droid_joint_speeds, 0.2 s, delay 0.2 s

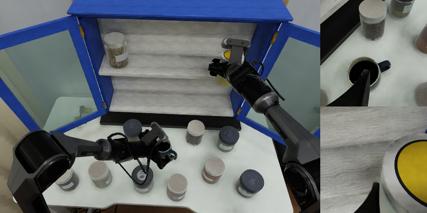R joints 19 98 -89 -37 41 47, 483 -210 464, 81 -12 -57, -16 -99 -2, 77. L joints -39 105 -44 31 -16 -19, 301 3 217, 43 -60 -68, -81 -58 1, 99. Camera -90 4 965, 62 2 -79, 4 -100 0

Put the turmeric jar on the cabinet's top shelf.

[-0.12, 0.37, -0.46, 0.18, 0.04, -0.24, 0.49, -0.08, 0.06, 0.51, -0.11, -0.71, 0.38, 0.01]
